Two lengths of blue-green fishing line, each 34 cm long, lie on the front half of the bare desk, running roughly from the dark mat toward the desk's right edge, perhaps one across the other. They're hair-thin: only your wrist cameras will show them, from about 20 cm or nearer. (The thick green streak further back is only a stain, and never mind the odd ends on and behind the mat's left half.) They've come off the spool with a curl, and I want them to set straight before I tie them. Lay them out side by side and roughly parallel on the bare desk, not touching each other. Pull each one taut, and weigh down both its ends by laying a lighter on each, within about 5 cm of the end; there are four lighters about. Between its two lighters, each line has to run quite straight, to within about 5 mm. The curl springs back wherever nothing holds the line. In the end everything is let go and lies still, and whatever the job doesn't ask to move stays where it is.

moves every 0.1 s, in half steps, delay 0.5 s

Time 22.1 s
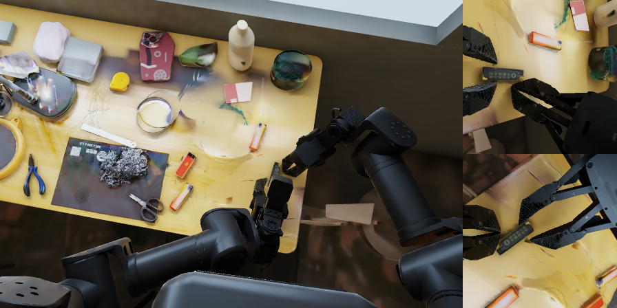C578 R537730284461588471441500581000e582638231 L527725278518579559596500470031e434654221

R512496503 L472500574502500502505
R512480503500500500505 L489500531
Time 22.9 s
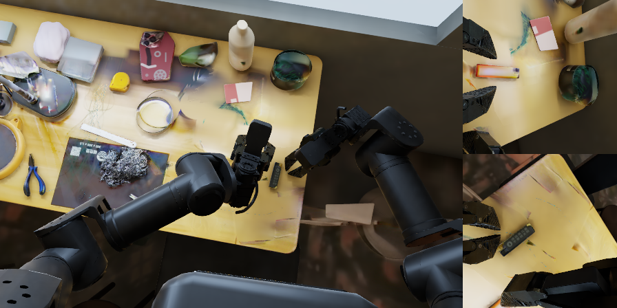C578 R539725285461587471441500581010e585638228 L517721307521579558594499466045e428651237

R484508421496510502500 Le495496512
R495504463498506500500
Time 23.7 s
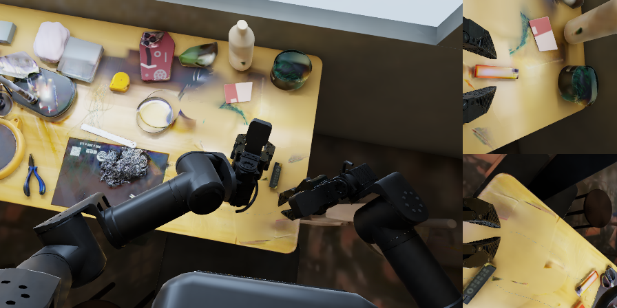C578 R531723258454587481461500592016e594640195 L517721307521579558594499466045e427650238

hold
hold
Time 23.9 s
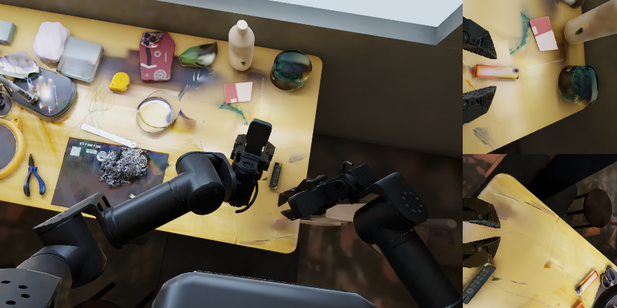C578 R531723258454587481461499592016e594640195 L517721307521579558594499466045e427650238

hold
L498512498500504500500
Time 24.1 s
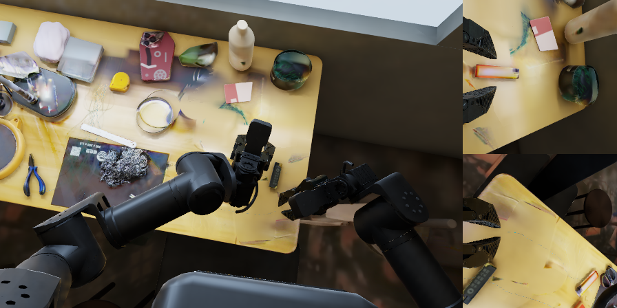C578 R532723258454587481461500592016e594640195 L517721307521579558594499466045e427650238

L496522498500508500500
R500512500 L492528499500506502495
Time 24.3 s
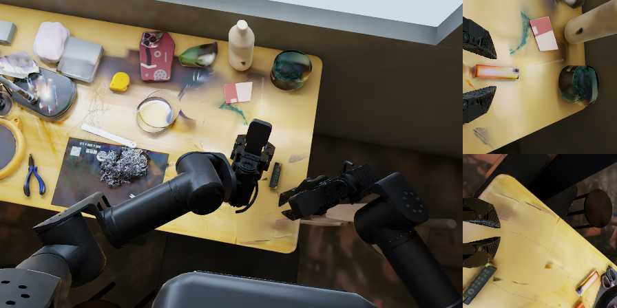C578 R532723258454587481461500592016e594640195 L517721307521579558594499466045e427650238

R498522500 L494526500502504500495
R498526500500500500494 L500522498500504500491
R496526504500500500494 L498522496500502502494
R498522504500500500495 L502514500
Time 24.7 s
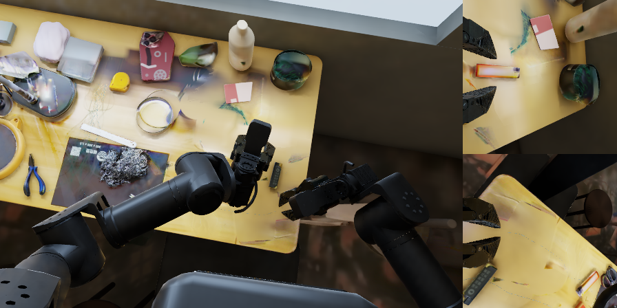C578 R532723258454587481461500592016e594640195 L516724307523579557593499464045e426650238

R496516504 L504510498
R498512504 L502504498500500498463
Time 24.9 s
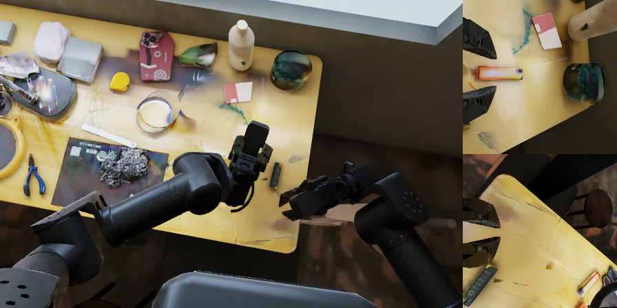C578 R532725257454587481461500592016e594640195 L516726307524579557593499463043e426650238

R498508504 L502500498500500498463
R498504504 L502500498500500500473
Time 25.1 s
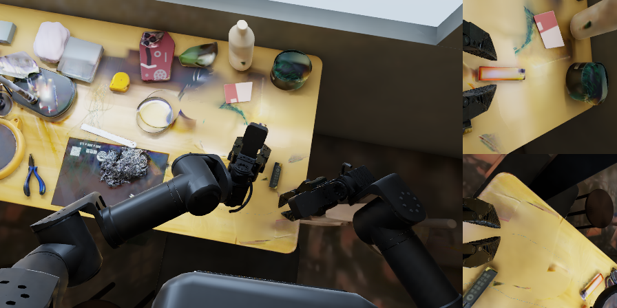C578 R532728257454587480461501592012e593641196 L515728307523579557592500462038e426650238

R498502502 L502500500500500500479
R500502502500500500489 L502482498500500500479
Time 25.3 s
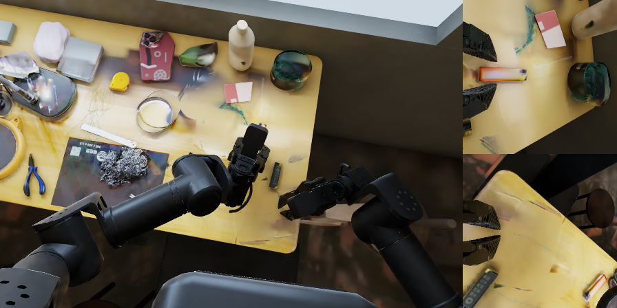C578 R532729257454587480461501592011e593641197 L515730307523579557592500462037e426650238

R500502502500500500489 L500466500500500500479
R500502502502500500493 L505456468500508498490
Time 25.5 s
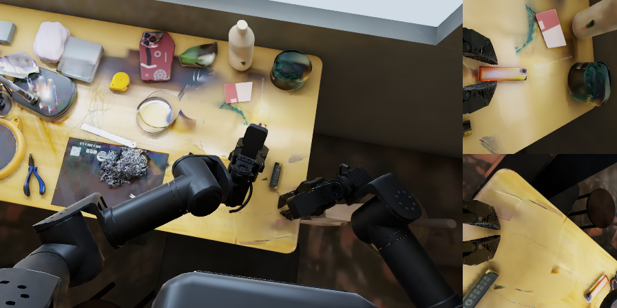C578 R532730257454587480461500592011e592641197 L516730307524579557593500462022e427650238

R500500502 L505456432500514500490
R502496498500514500500 L511478391498520500490
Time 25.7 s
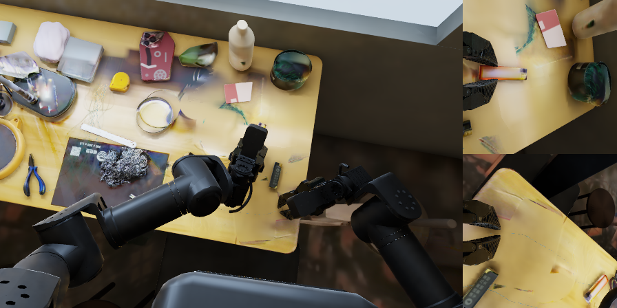C578 R532730258454586480461500592011e592641197 L516730307524579557593500462022e426650238

R504492494500528500500 L516498371498524498490
R507494487498548500500 L513510361498526500490
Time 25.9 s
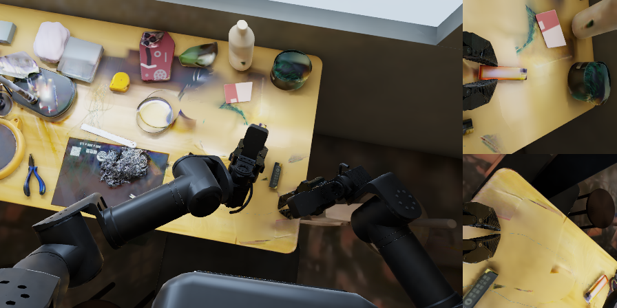C578 R532730258454586480461500592000e592641197 L516727306523579557592500462022e425650238

R505498484498562502500 L513510361498526500490e473500442
R504500476498556502500 L512508369498524500490e477500442
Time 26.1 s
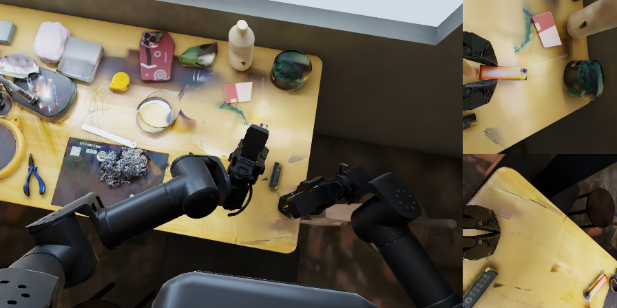C578 R532730258454586481461499592000e592641197 L516722301526579556591500458022e422649237

R500498476498548502500 L510510370496522500490
R501498484498528502500 L507506406498518500490
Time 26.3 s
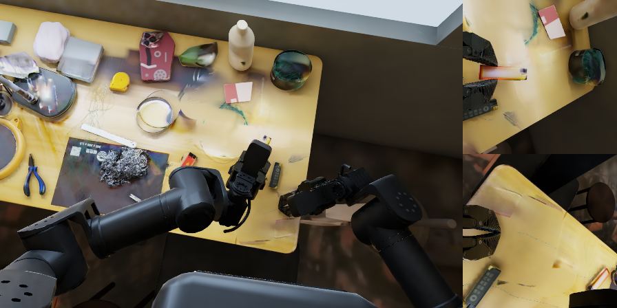C578 R532729259452587486471499596000e592641193 L517721288531579554587500450022e418649233

R503498486498506504500 L505502438498510500490
R504498498 L504498474
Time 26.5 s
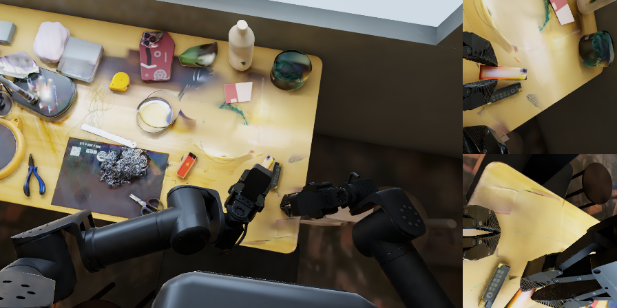C578 R534729259451587498494499600000e591640185 L519722275536578551582501442022e415649228

R504500498 L503500490
R500498500
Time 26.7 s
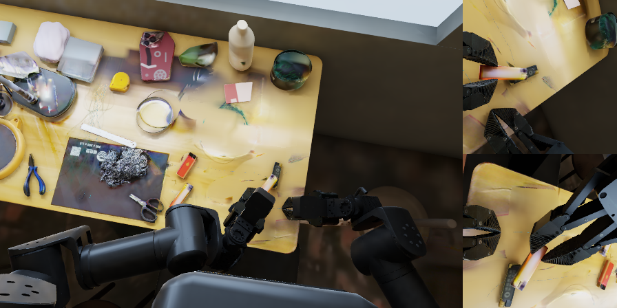C578 R535729258451587507512499599000e589640178 L520723263539579547577500436022e413649224

hold
hold
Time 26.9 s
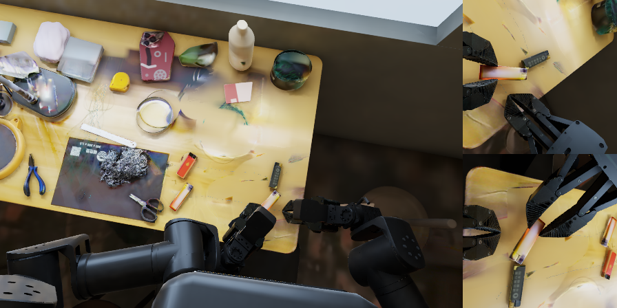C578 R534729256450586508515500599000e589640175 L520723256541579545574500433022e412649222

hold
hold
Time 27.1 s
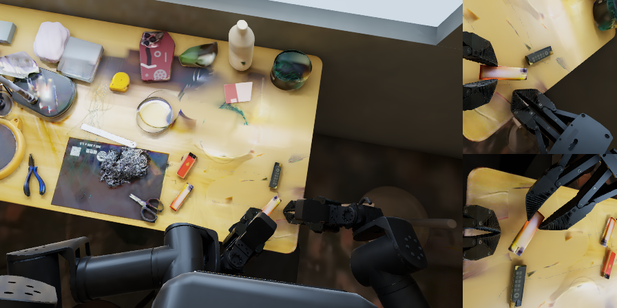C578 R535729256450587508515500599000e589639175 L520724255541579545574500433022e412648221

hold
hold
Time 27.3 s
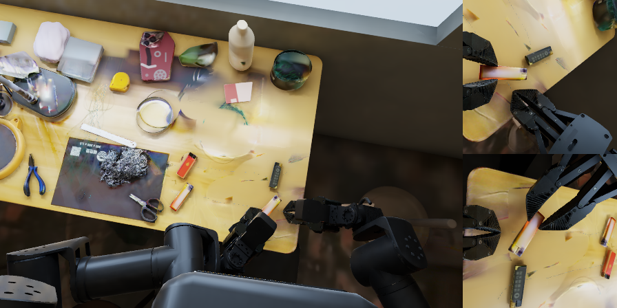C578 R535729256450586507515500599000e589639175 L520723255541579545574500433022e413649221

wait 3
R502500500 L508506499
R502502500 L514514497
R502504498 L520520496
R502504498 L520522496
L514518497
L508516499
L504510502502502500514
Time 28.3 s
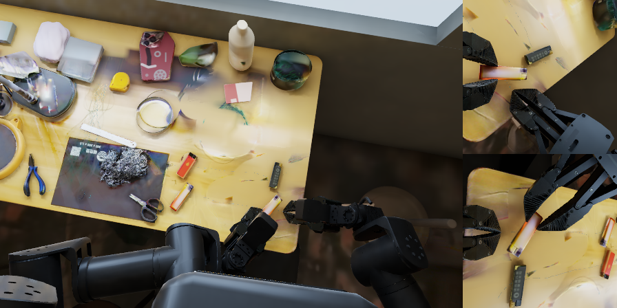C578 R535729256450586507515500599000e589639175 L522725254541579545574499433022e414649221

L502502500500502500512
L498500500500500500510
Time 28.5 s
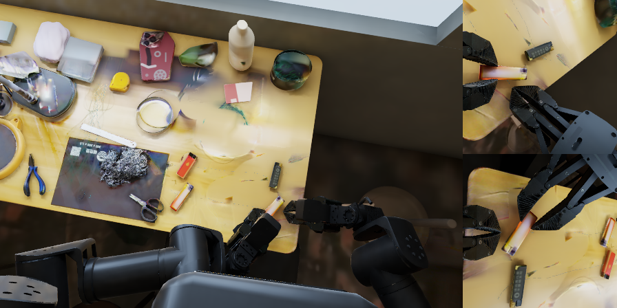C578 R535729256450586507515500599000e589639175 L524727254541579545574500433022e416650221

hold
hold
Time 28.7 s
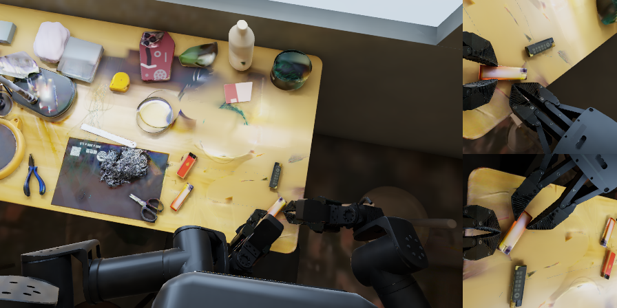C578 R535729256450586507515500599000e589639175 L525729254541579545574499433022e417650221

hold
hold
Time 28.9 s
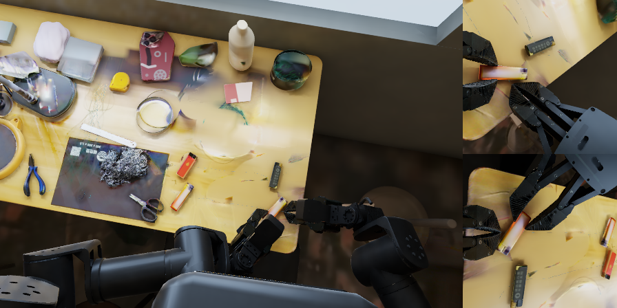C578 R535729256450586507515500599000e589639175 L525729254542579545574500432029e418651221

R502500498 L500498500
R504500498 L500494500
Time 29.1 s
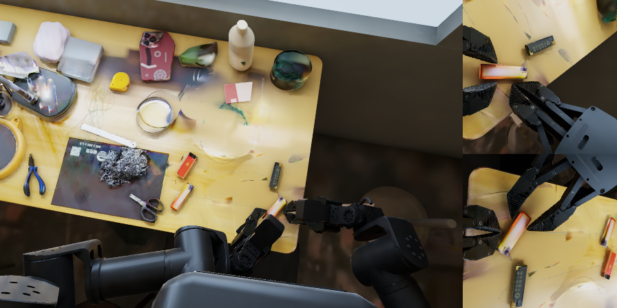C578 R535729256450586507515500599000e589639175 L525729254542579545574499432032e417650221

R506502498 L498480500
R506502500 L494468502
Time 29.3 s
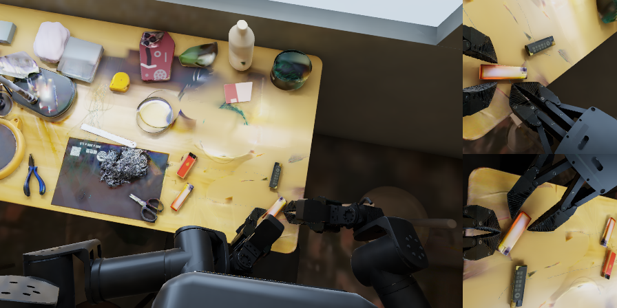C578 R535729256450586507515500599000e589639175 L525729254542579545574500432032e417650221

R508500499 L476444520500498500500
R508500499 L457426537500496500500
R506500498500500498514 L439424561502492498500e444476502
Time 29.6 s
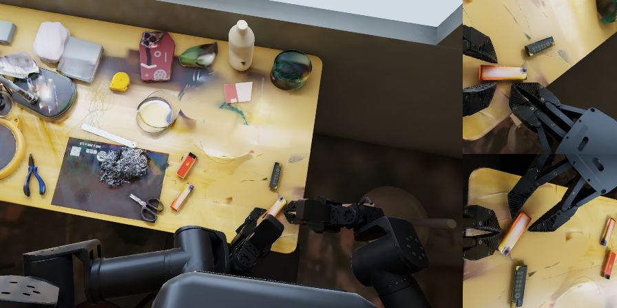C578 R536729256450586507515500599000e589639175 L525728254542579545574500432032e417650221

R504500498500500500508 L426430574502490498500e440470501
R504498498500500500507 L418436578500490500500
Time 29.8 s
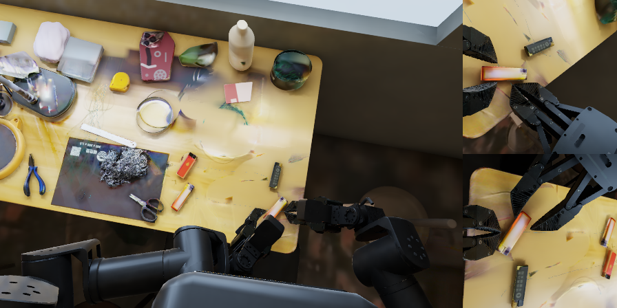C578 R536729256450586507515500599000e589639175 L525725254542579545574500432032e416650221

R508498499 L417434582502490500500
R508486499 L421436580504490500500
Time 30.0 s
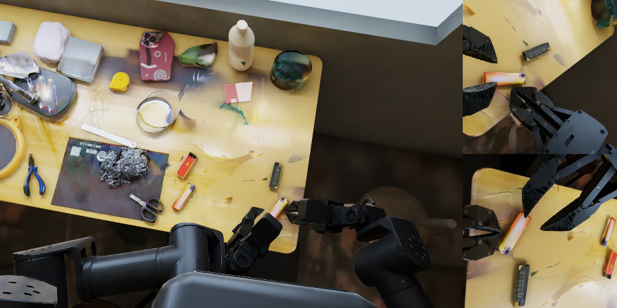C578 R537729256450586508515500599000e590639175 L520718256541580545574500433032e412648222

R508474499 L426440574504490500500
R522448496500496500506 L447458556502494500500e467472507
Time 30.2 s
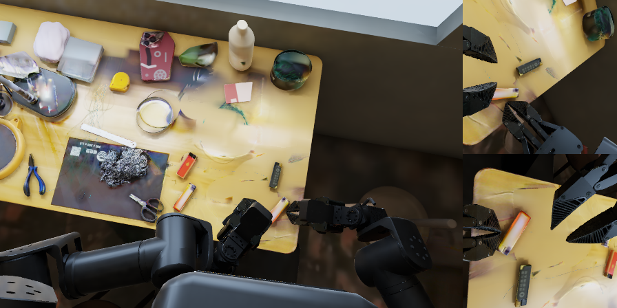C578 R537729256450586508515500599007e590639174 L513711263540579546576499435032e406645223

R537426493500492502506 L467472539e482484501
R555424492502484502500 L485488515
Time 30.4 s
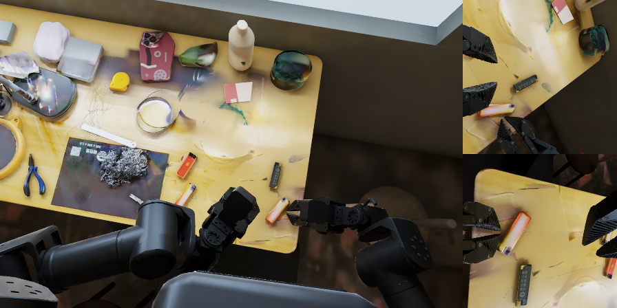C578 R538729256450587508515500599008e590638174 L504705270538580547578499438032e399641225

R561430489502480504500 L494496506
R553452492502486502500 L500500500
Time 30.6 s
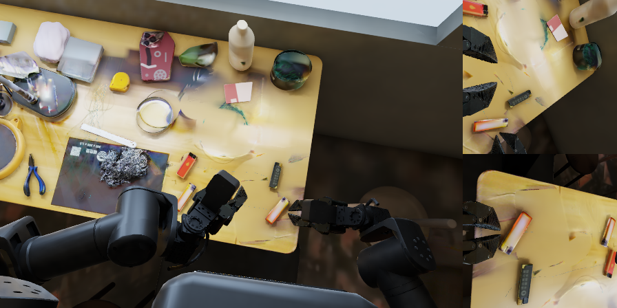C578 R539727256450587508515500599008e592637173 L497699277537579548580499441032e394637227

R537470495502490498500 L502498500
R515486493
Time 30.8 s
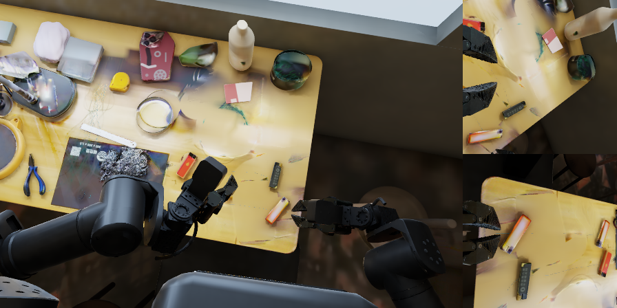C578 R542719255449586506513501599012e595634173 L493696281536579549581499441032e392635228

R504496498
hold
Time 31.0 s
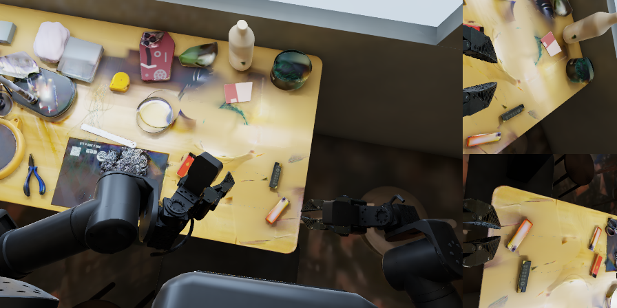C578 R547711254447584502505500600013e600630172 L493696282536579549581500441032e391634227

hold
hold
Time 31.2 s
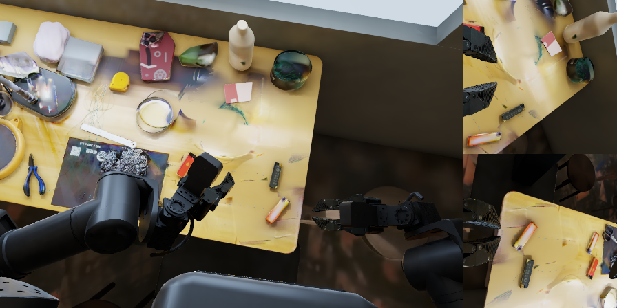C578 R551708253447585501502500600013e603627172 L493696282536579549581500441032e391634227

hold
hold
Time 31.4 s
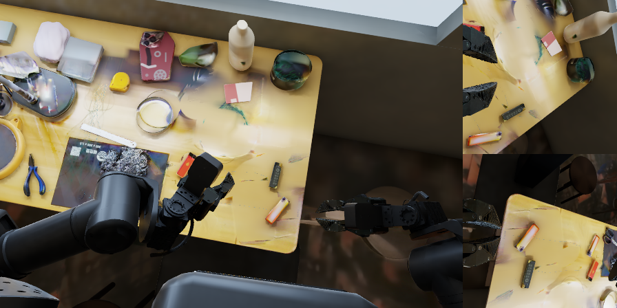C578 R552708253447585501501499600013e604627172 L493696282536579549581500441032e391634227

hold
hold
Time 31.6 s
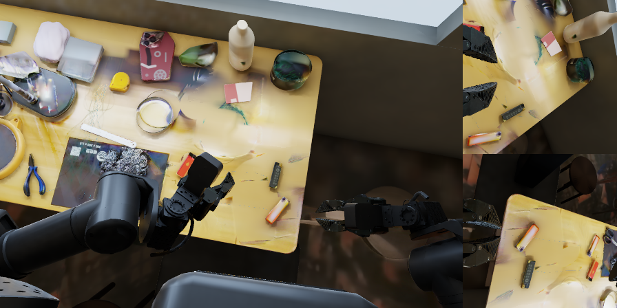C578 R552708253447585501501499600013e604627172 L493696282536579549581499441032e391635227

hold
hold
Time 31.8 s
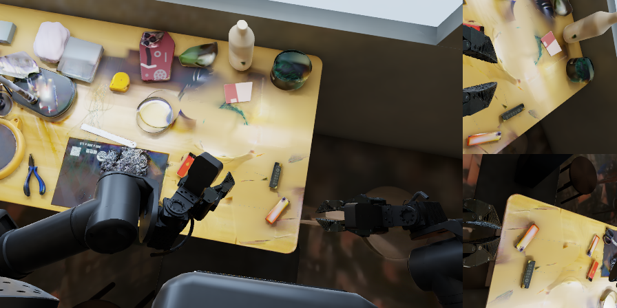C578 R552708253447585501501499600013e604627172 L493696282536579549581499441032e391635227

hold
hold
